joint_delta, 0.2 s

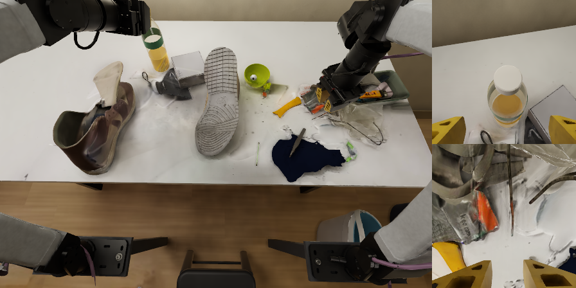R joints 3 118 94 -68 -1 73, 382 -285 69, -4 1 -100, -93 -35 3, 21. L joints -11 102 85 -19 -1 -1, 509 209 221, 79 -15 -59, -18 -98 1, 58. Camera 57 2 542, 39 1 -92, 2 -100 -1

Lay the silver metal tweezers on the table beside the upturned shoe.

R490484487512503505500 L500500500500500500501
